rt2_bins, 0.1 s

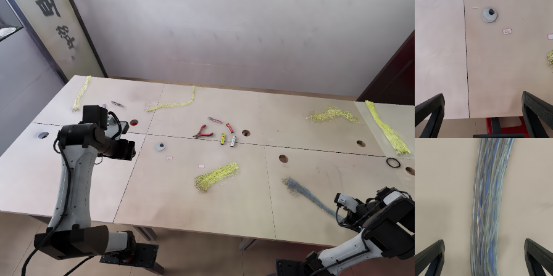R 229 -557 36, 10 18 -98, 85 -53 -1, 84. L 282 387 304, 43 0 -90, -1 -100 0, 83. Camera -95 53 900, 63 3 -78, 9 -100 3

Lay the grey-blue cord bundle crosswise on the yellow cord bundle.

0 128 128 128 128 128 128 37 128 128 128 128 128 128 37
